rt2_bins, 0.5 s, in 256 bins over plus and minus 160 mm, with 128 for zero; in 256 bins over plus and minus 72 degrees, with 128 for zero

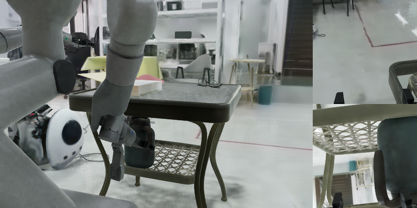R 219 -222 158, 85 -1 -53, 5 100 5, 68. L 571 215 535, 96 -16 -23, -16 -99 3, 70. Camera -695 -595 500, 93 32 -18, 33 -95 0

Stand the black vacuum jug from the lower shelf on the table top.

0 190 135 103 126 123 127 96 128 128 128 128 128 128 0
